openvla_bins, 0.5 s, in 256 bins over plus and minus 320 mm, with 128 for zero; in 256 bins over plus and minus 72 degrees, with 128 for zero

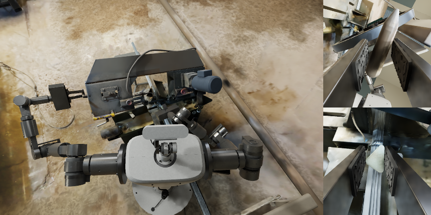R 3 2 1409, -30 -26 92, 90 -38 19, 21. L -521 -92 1180, 91 -20 37, 6 -81 -58, 26. Camera 1875, 0 -48 -88

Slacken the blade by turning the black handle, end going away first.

111 135 127 128 123 119 0 128 135 133 71 142 106 82
